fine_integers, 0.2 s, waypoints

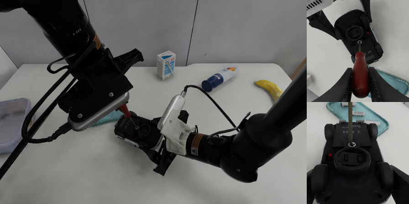R 234 -16 69, 50 72 -48, 86 -45 23, 80. L 237 52 204, 13 -22 -97, -56 79 -25, 19. Camera 3 -15 465, 66 -2 -75, -2 -100 1
23416,-1620,6926,-19953,-14049,-13559,7969,23715,5230,20383,-9291,29126,-3819,1907

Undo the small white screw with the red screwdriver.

23411,-1616,6927,-19935,-14065,-13567,3846,23705,5354,20084,-15632,26932,-4007,614
